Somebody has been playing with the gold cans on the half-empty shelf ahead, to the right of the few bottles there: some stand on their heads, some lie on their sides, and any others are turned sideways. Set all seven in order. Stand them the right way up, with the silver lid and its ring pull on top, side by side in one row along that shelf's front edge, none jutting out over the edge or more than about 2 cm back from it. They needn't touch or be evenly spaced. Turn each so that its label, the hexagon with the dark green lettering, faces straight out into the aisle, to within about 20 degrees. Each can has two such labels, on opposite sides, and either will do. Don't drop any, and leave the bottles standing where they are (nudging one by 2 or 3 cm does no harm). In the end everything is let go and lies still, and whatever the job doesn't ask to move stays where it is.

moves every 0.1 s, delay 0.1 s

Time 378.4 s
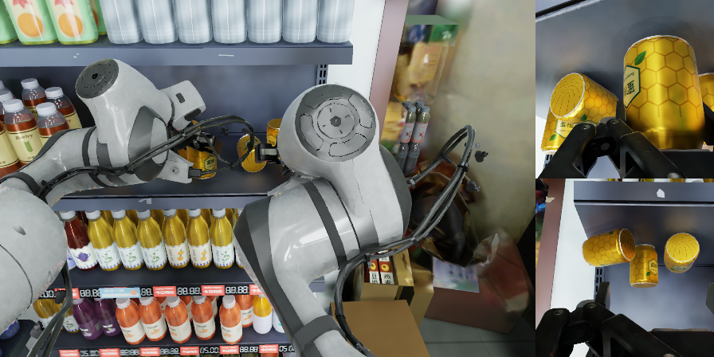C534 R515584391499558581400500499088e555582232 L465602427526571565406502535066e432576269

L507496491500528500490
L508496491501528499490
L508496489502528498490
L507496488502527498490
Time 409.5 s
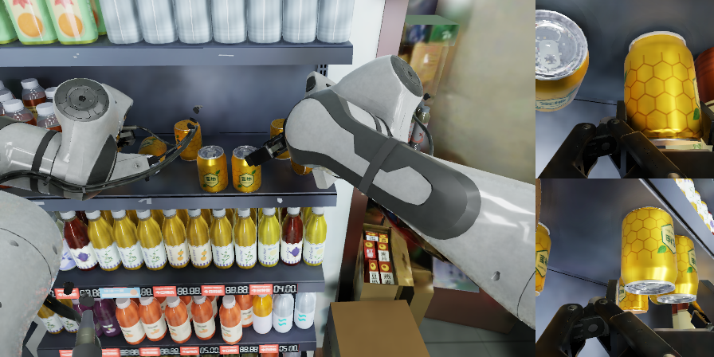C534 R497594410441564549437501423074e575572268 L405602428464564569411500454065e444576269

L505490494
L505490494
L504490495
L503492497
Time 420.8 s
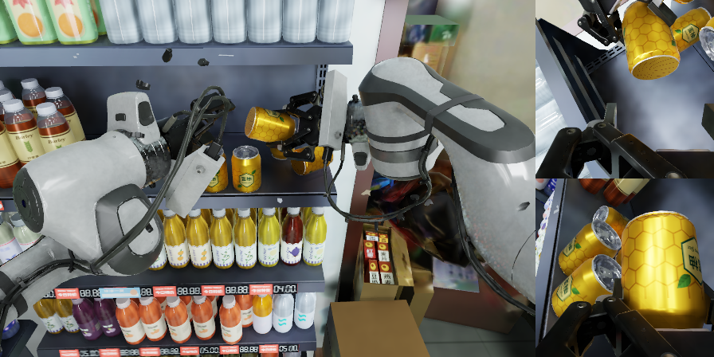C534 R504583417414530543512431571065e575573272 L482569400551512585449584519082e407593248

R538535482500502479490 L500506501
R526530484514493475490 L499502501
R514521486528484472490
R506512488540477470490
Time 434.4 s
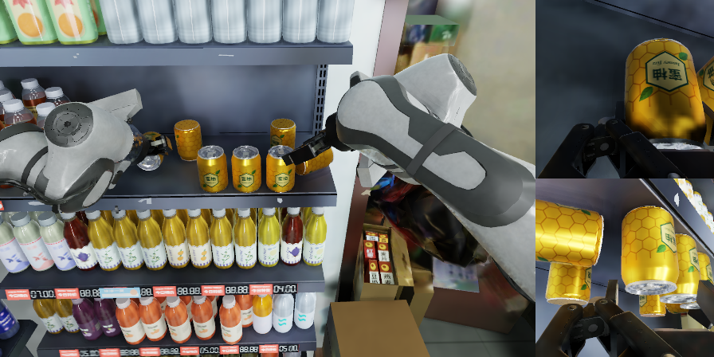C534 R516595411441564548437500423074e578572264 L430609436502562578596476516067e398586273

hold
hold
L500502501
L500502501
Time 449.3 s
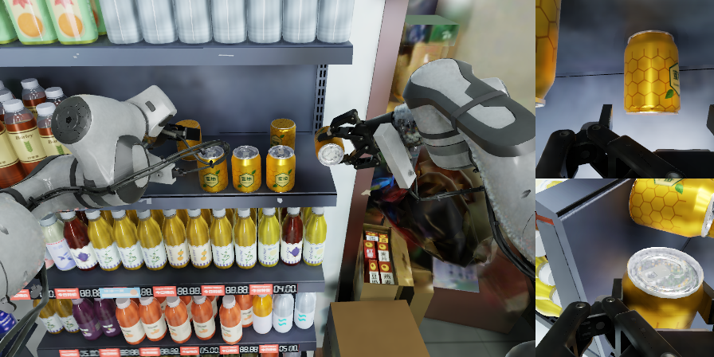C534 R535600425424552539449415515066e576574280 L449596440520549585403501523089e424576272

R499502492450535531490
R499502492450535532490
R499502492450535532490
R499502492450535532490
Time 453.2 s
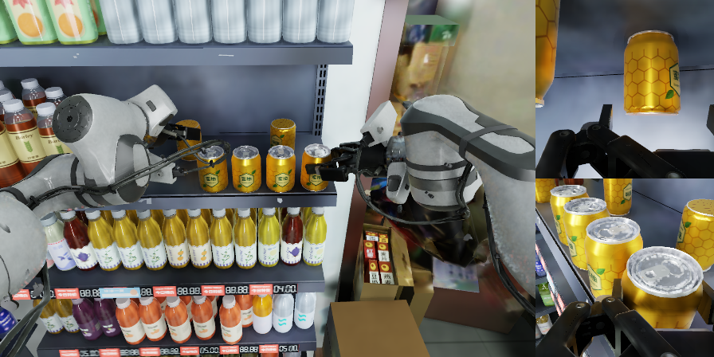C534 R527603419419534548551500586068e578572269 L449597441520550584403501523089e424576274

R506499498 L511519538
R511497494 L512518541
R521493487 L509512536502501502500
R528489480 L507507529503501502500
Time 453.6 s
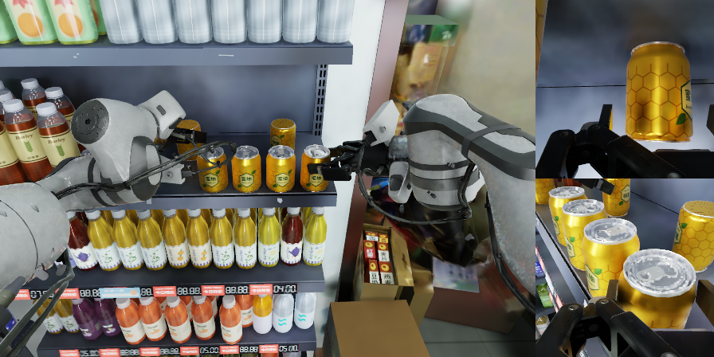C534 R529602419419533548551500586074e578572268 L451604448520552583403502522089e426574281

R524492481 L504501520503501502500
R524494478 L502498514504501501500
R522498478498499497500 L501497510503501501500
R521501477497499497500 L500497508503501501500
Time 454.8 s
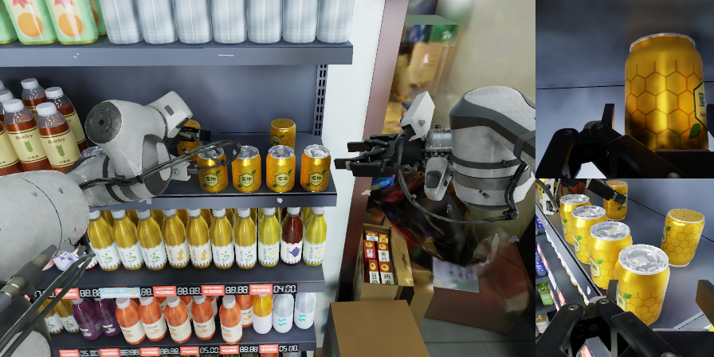C534 R541595413419532549551498586074e580573262 L452605454520550584403500523086e427573288

R501504494 L500500499500500500460
R500502496 L499497496500500500460
L499494494500500500460
L498492493500500500460
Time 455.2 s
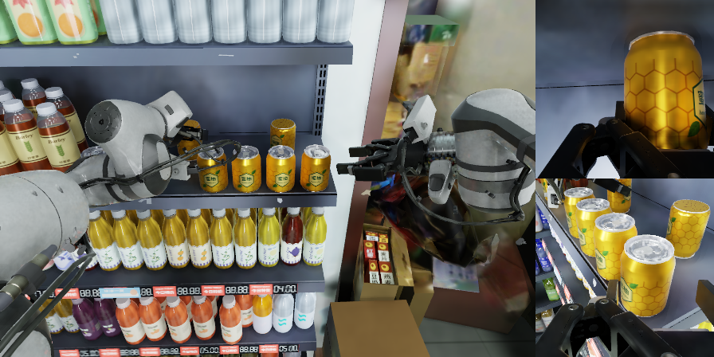C534 R542597411419534547550500586074e581573261 L452605455520550584403500523067e427573288

L498490492
L497487490
R500500502 L497485489
R500500502 L497483488
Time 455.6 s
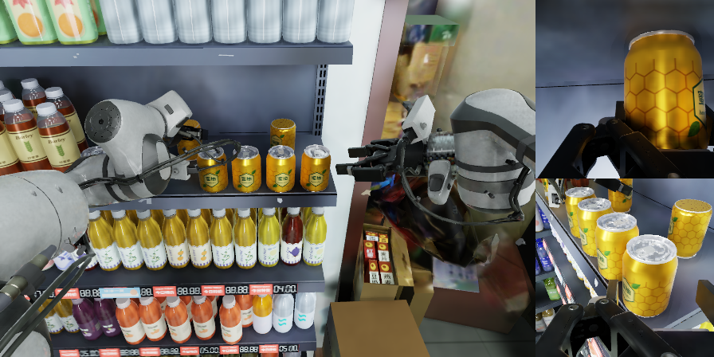C534 R541597410419534547550501587074e580573260 L452604454520549585403500523067e427573288

R500500502 L497485489
R500500502 L497488490
R500500502 L497491491
R500500502 L497492492
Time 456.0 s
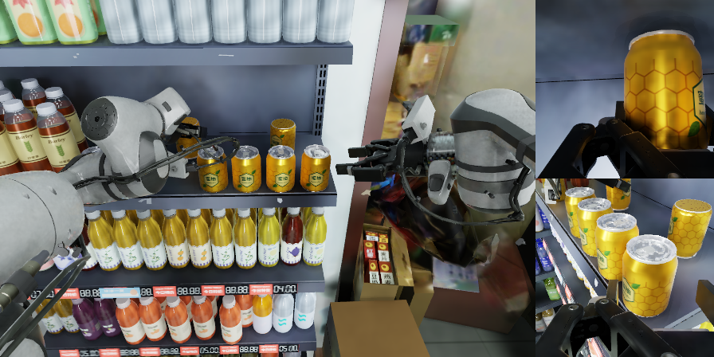C534 R541597410419534547550501587074e580573260 L452602453521549585403500524067e427573287

R500500502 L498493493
R500500502 L498493493
R500500502 L498493493
R500500502 L498494495
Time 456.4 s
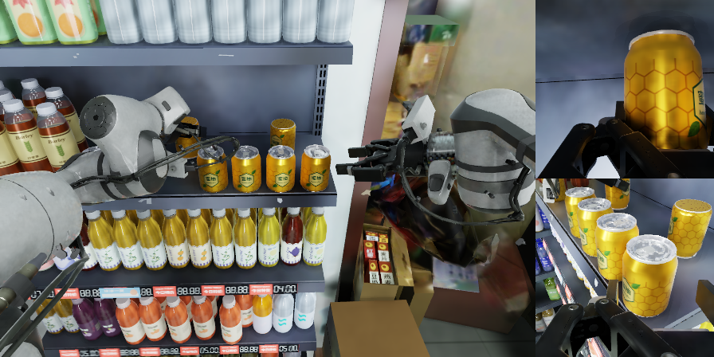C534 R541597410419534547550501587074e580573260 L452601452520550584403500524067e427573286

R500500502 L499497497
R500500502
R500500502 L501502501
R500499502 L501503502
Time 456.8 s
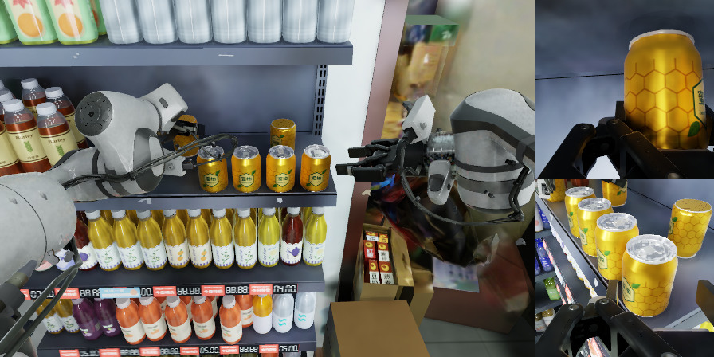C534 R541598410419534547550501587074e580573261 L451600451520550584403500523067e426574284

R500499502 L501503502
R500499502 L500503502
R500499502 L500503502
R500499502 L500502502
R500498502
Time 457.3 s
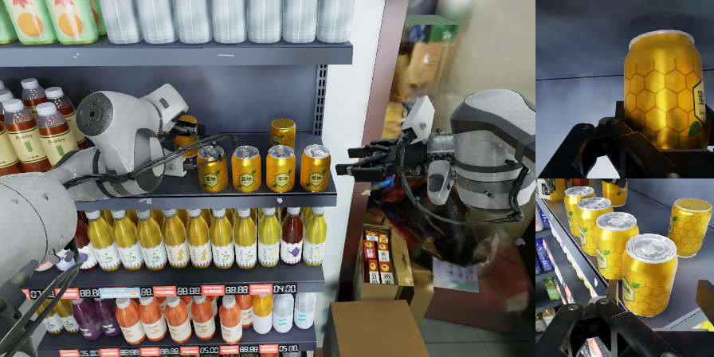C534 R541598410419534547550501587074e580573261 L452600451520550584403500523067e427574284

R500498501
R500498501
hold
hold
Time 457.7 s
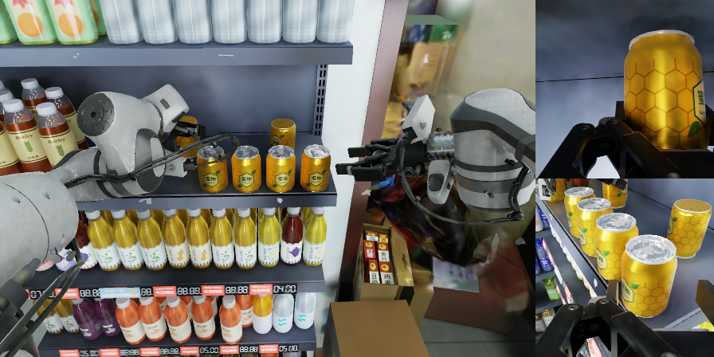C534 R541597411419534547550501587074e580573261 L452601451520550584403500523067e427574284

hold
hold
R481489499507499501514 L495484485503501494490
R462477497513497502514 L491469470506502489490
R450473495516495503512 L492461460507503485490
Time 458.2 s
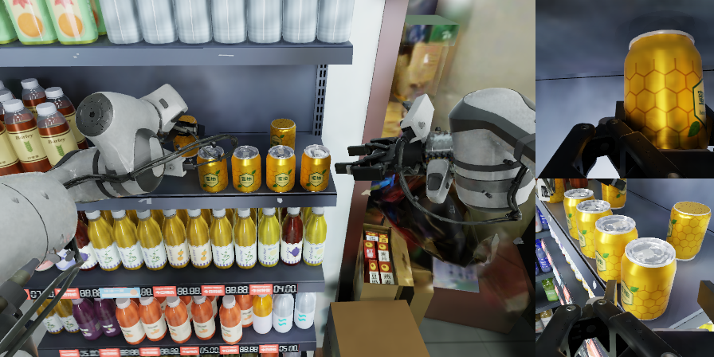C534 R539596411418533548550499587081e580573261 L451599451520549585403501523067e426574283

R447473491516494503500 L496460452507505483490
R452476490515495504500 L500464450506506483490
R455480490515495505500 L509468453504508484490
R456483490515495506500 L516470457502510484490
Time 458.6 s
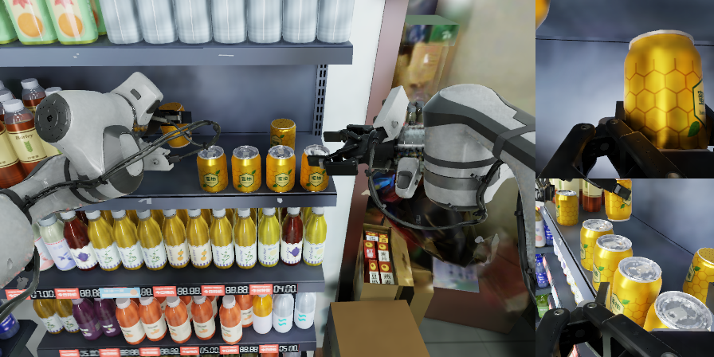C534 R523588410415523547545488588088e579573260 L448586441527539588404513524067e418577273

R455486489515495506500 L522471461500511484490
R455490490514496506500 L527476464499510483490
R454493491514496506500 L530479466498509483490
R454494491514496505500 L532483467498508482490
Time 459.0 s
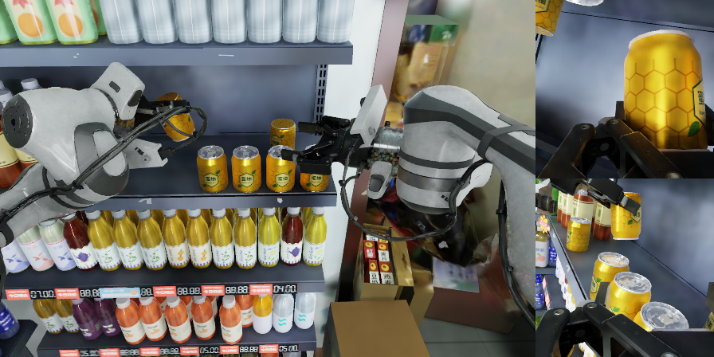C534 R509582408411510545542479588088e579572261 L452577432538531587409527530067e411582266

R454495492513496506500 L535488466497507482490
R455495492512496506500 L537491465497506482490
R458495493511497506500 L535493467498505483490
R469496495509498504500 L528495473499503487490
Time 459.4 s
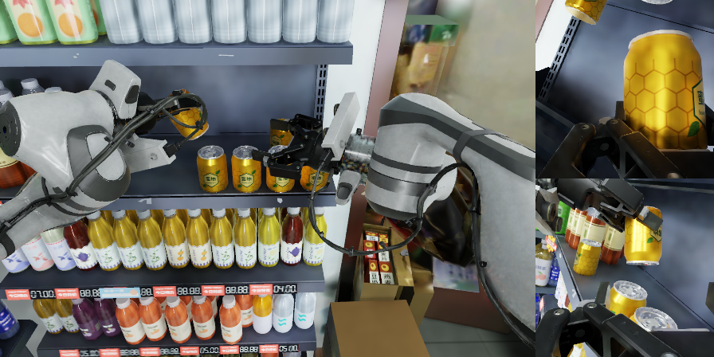C534 R495580405409498541539471587088e577572263 L460573425547526584416542534067e407585263

R483497498506499502500 L525497475499503488490
R494497500504500501500 L523498477499503490490
R499496501 L522498478499504490490
R500496500 L520498479499504492490
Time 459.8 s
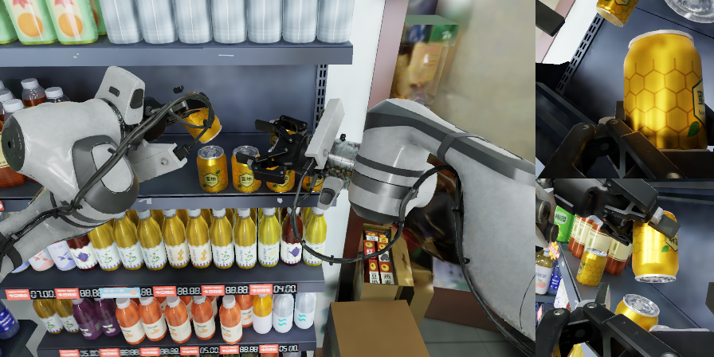C534 R489580404408494539538468587088e576572265 L466572421550522584420550534067e405586261

R500497500 L518498481499503493490
R500498500 L516498483500503494490
L515498484500503494490
L514498485500503494490
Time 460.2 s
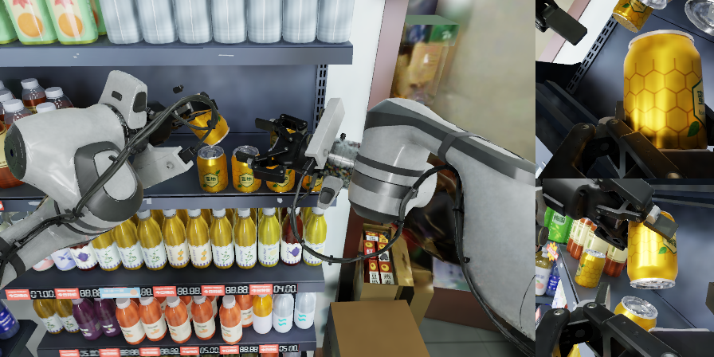C534 R489579404408493539539467586088e576572265 L470572417553520582424555535067e404588260

L514498486500503494490
L513498487500502495490
L511498488500502496490
L509498490500502497490
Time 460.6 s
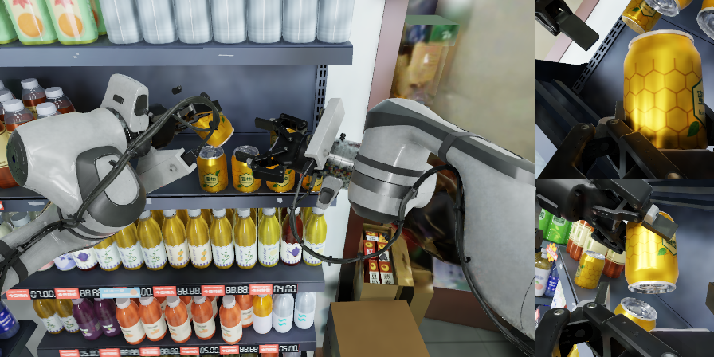C534 R489579404408493539539466586088e576572265 L472572415555519581427558536067e403589260

L507498492500502497490
L506498493
L506498493
L506498493
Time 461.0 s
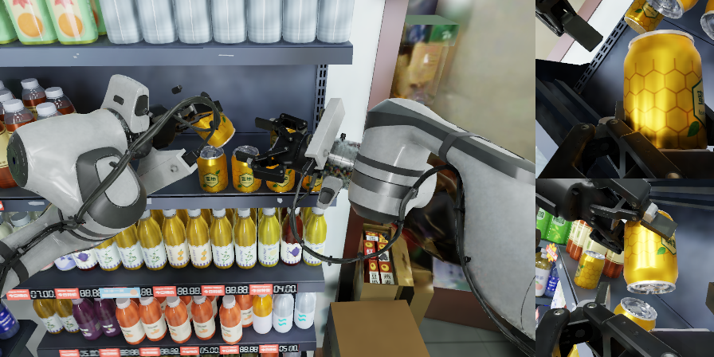C534 R489579404408493539539466586088e576572265 L473572414555519581427558536067e402589259

L506498494
L504499495
L502499498
hold
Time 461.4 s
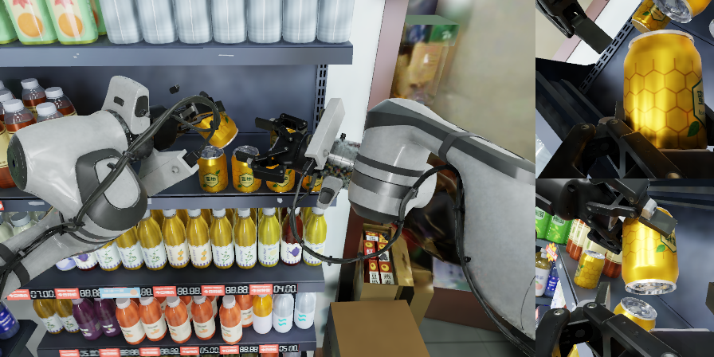C534 R489579404408493539539466586088e576572265 L475571413557517580429560537067e401589259

hold
hold
hold
R499499501497498500496
R497497502495495500500
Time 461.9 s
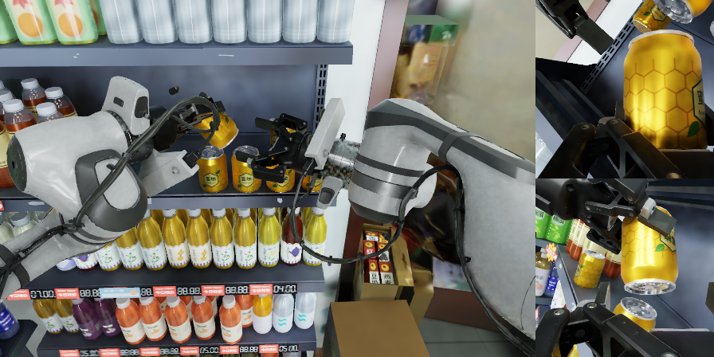C534 R489579404408493539539466586087e576572265 L475571412557517580429560537067e401590259

R496496504492493499500
R494494505491490498500
R481495510493491498500
R469496515495494499500
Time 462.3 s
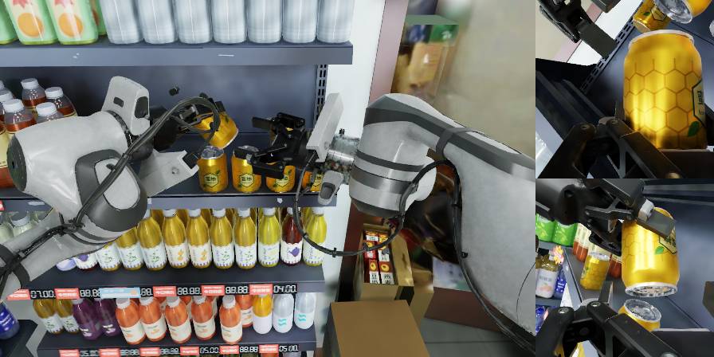C534 R488578405407495535535471589084e576572267 L475571412557517580429560538067e401590259

R466498515497496499500
R463500515498497499500
R465498516
R474496514
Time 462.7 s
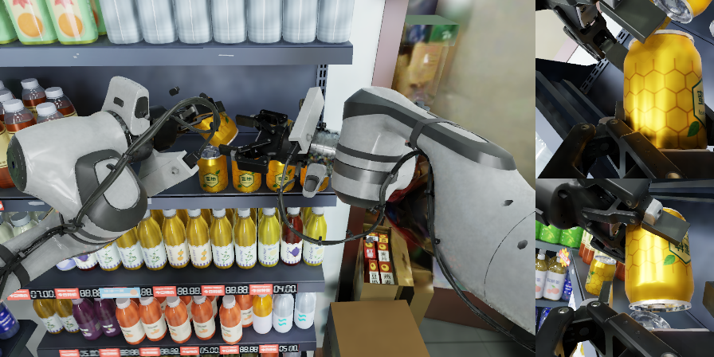C534 R479578407405496532531472591084e573573273 L475571412557517580429560538067e401590259

R481494512
R490494509
R495494507
R497495505
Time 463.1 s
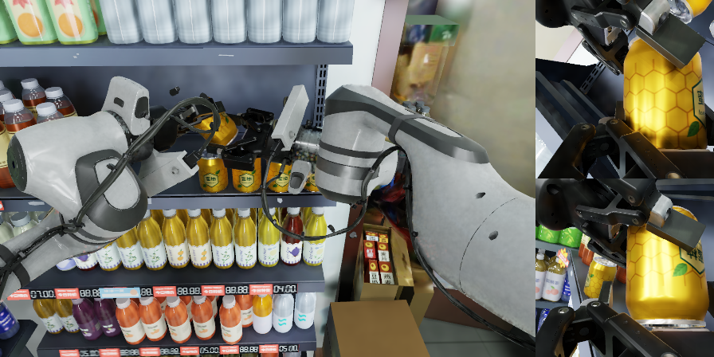C534 R473578409405497531531472591084e570573276 L475571413557517580429560538067e401590259

R498495504
R498496503
R498496503
R498496503498500500460
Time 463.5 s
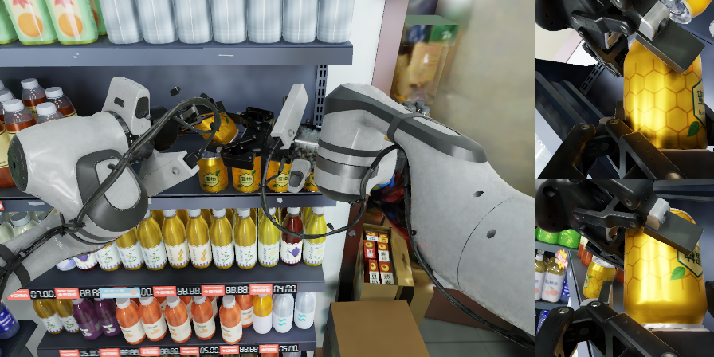C534 R473578410405497531531472591084e570573277 L475572413557517580429560537067e401590259

R498498502499500500460
R499499502499500500460
R500501501500499499460
R501501500500499499460 L498500498500500500515
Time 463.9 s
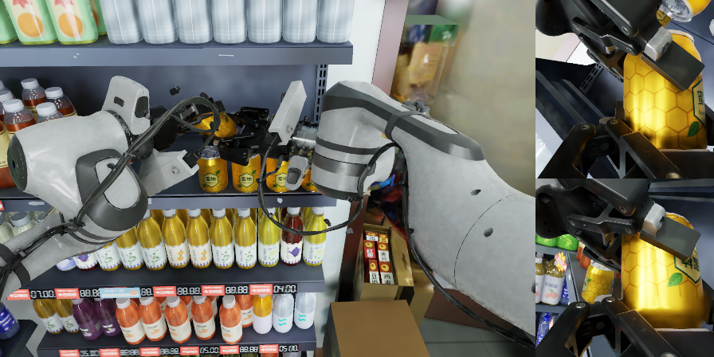C534 R472577410405496532532474591066e570573278 L474571413557517581429560537067e401590259

R501501500500499499460 L497500495500500500515
R501501499500499499460 L490497486500500500515
L485498478500500501510
R501496497 L486502477
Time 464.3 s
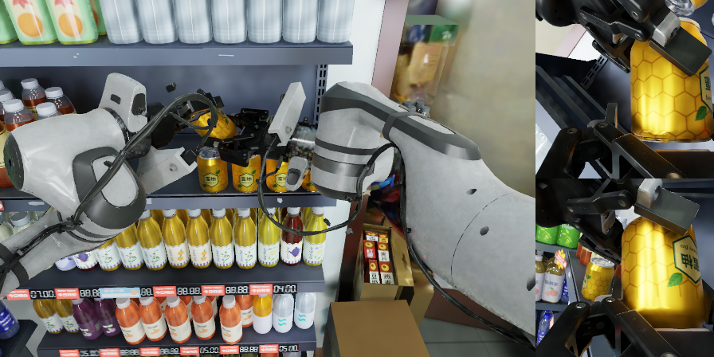C534 R472578411405497532531474591066e569573278 L473569412556516581429560538081e401590258

R501495497 L486506473
R501495497 L489510473497501502500
R501496497 L490513474497501502500
R501497497 L492515476497501502500
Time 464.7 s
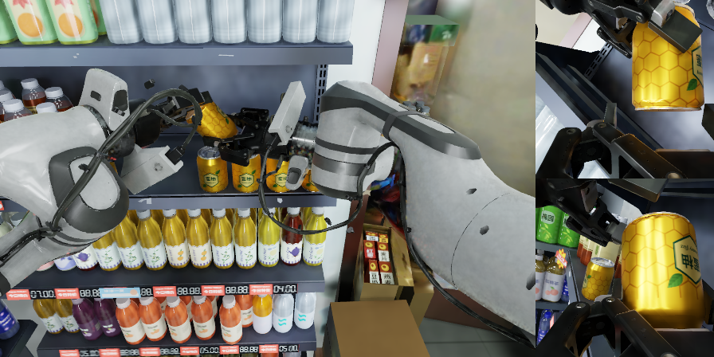C534 R472578411405498531531474591066e569573278 L469565408556514582429559538082e401593253

R500498497 L494516479496501502500
R500498498 L495517481496501502500
R501499498 L496517482496501502500
R501499498 L496517483496500502500
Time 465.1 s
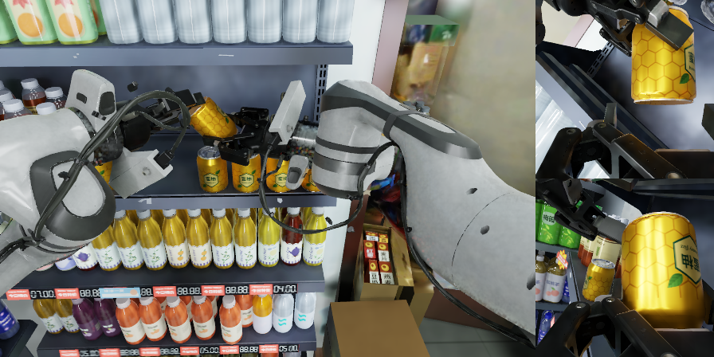C534 R472577411405497531530474591066e569573278 L466564404556514581429559539082e401596249

L496517483496500502500
L498518486496500502500
L499518488496500502500
L501519490496500502500
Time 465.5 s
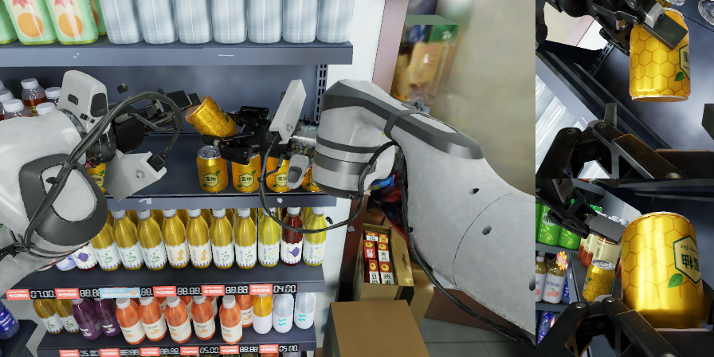C534 R472577411405497531530473591066e569573278 L465564402556513581430559539082e401597247

L502519491496501502500
L502519492496501502500
R500502499 L502518492496500502500
L500515493497500502500
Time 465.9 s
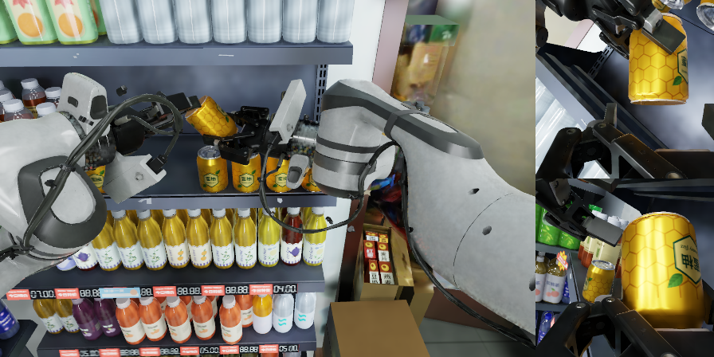C534 R472577411405497531530473591066e569573278 L465565401557514581430560539082e401598247

L499510494
L499505496
hold
hold
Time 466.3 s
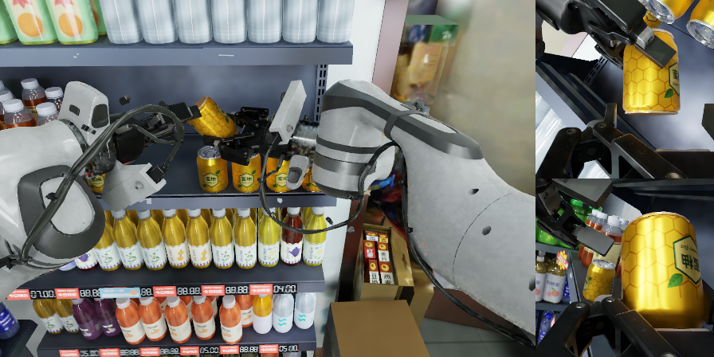C534 R472577411405497531530474592066e569573278 L465569399556517581429560537082e401600244

L501499502
L501499502
L501498502
L501498502
L501498502
L501499502
L501499502
L501499502
L501498502
L501498502
L501498502
L501498502
L500498501
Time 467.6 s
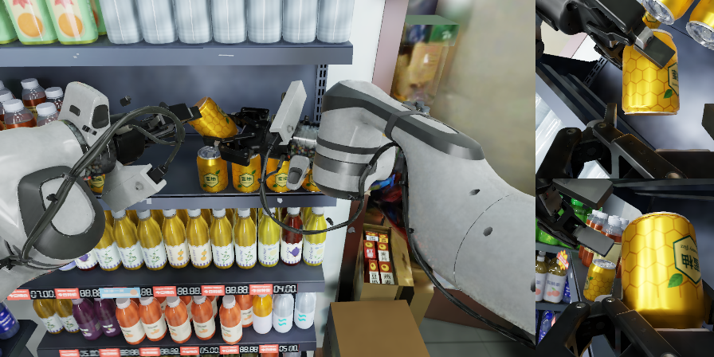C534 R472577410405497531530474592066e570573278 L465569399556517581429559537082e401600244

hold
hold
hold
hold
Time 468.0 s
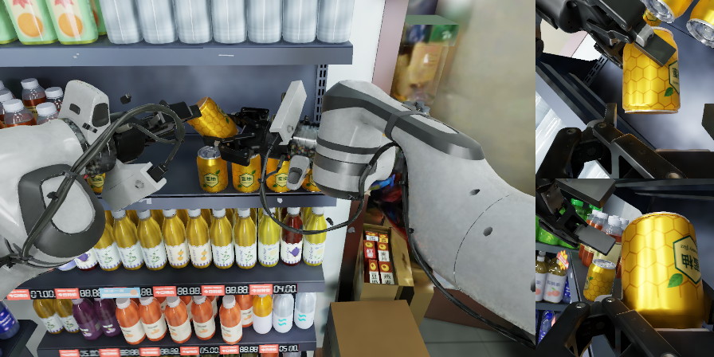C534 R472577410405497531530474592066e569573278 L465569400556517581429559537082e402599244

hold
R492501502502502496490 L486504495498496501507
R484503503503504491490 L472508491497492502507
R476504505505506486490 L458512487495488504500
R478501505505506488490 L462512485496490504500
R478498507505506488490 L460514481494489504500
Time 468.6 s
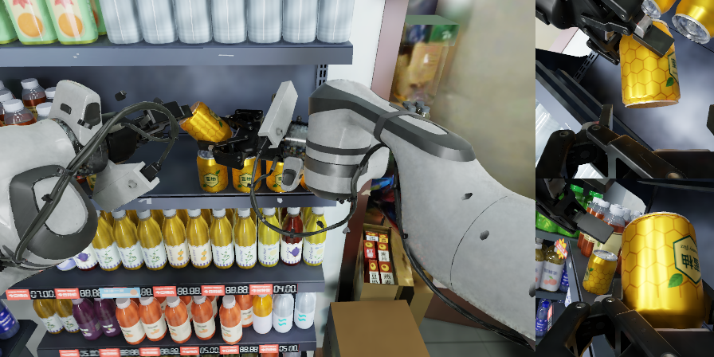C534 R468579410406504533531468590066e569573277 L459569399551520583426559532089e405600241

R479499510504506487490 L459517479493488504500
R477501512504506485490 L455520478492487504500
R480499513503505489490 L464518481494489503500
R478500515504505489490 L463518480493489503500
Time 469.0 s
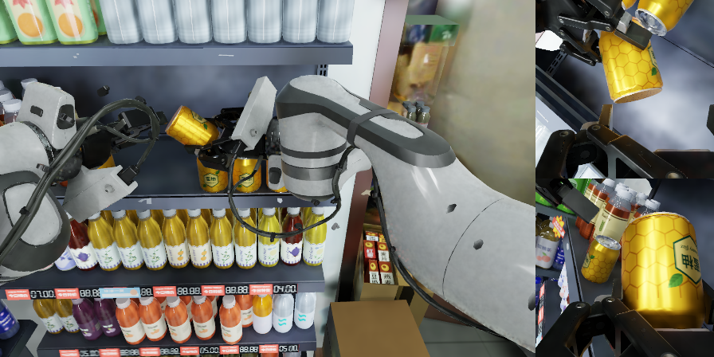C534 R464580408408513537530460587066e568573277 L449571395543526587422558522089e413603234

R478503518504505487490 L463518479492489503500
R476505519505505485490 L457519478490487504500
R479502518504505489490 L466515481492490503500
R478501517504504489490 L464513481493489503500
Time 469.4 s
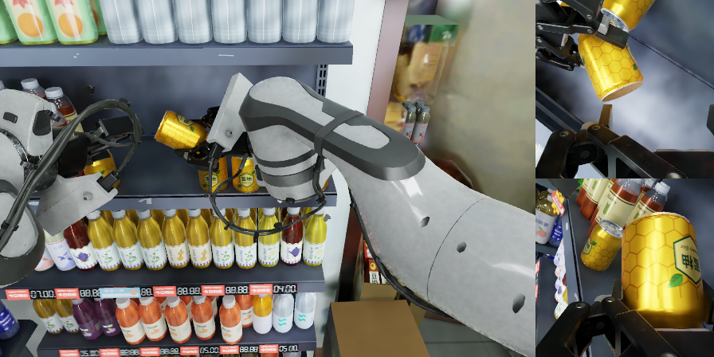C534 R458582409412524541526452584066e565574278 L438575391533533588419557509089e421606228

R478503518505504488490 L462513481493489503500
R477504518505504486490 L457515480492487504500
R480501517504504490490 L465512482493490503500
R478502517504504490490 L463512481493490503500
